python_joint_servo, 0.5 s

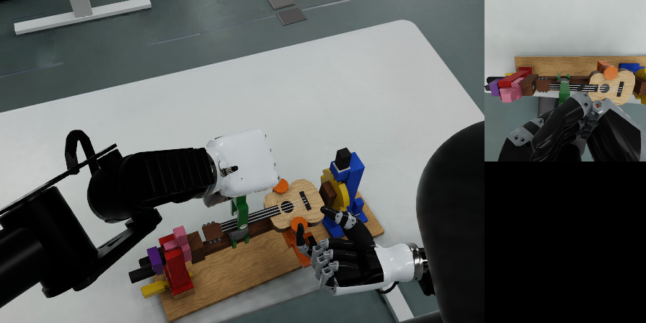R joints 28 -38 18 97 67 19 -29, 311 -19 206, 79 43 44, -20 86 -48, 33, tips -46 122 179, -51 177 197, -52 124 145, -72 130 134, -91 136 124. L joints -87 45 -11 -108 122 -20 -20, 364 74 230, 3 0 -100, 14 -99 0, 14, tips 52 116 185, 55 168 195, 55 125 144, 76 130 135, 96 133 126. Camera -14 172 858, 56 -15 -82, -26 -97 0
right.servo_j([0.483, -0.659, 0.317, 1.688, 1.175, 0.338, -0.509])
right.gripper.move(0.033)
right.move_thumb(-0.046, 0.122, 0.179)
right.move_index(-0.051, 0.177, 0.197)
right.move_middle(-0.052, 0.124, 0.145)
right.move_ring(-0.072, 0.130, 0.134)
right.move_little(-0.091, 0.136, 0.124)
left.servo_j([-1.513, 0.792, -0.200, -1.892, 2.128, -0.350, -0.346])
left.gripper.move(0.014)
left.move_thumb(0.052, 0.116, 0.185)
left.move_index(0.055, 0.168, 0.195)
left.move_middle(0.055, 0.125, 0.144)
left.move_ring(0.076, 0.130, 0.135)
left.move_little(0.096, 0.133, 0.126)

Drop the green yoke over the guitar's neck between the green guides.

right.servo_j([0.586, -0.798, 0.283, 1.676, 1.044, 0.351, -0.567])
right.gripper.move(0.039)
right.move_index(-0.051, 0.176, 0.197)
left.servo_j([-1.516, 0.790, -0.199, -1.885, 2.127, -0.348, -0.357])
left.gripper.move(0.000)
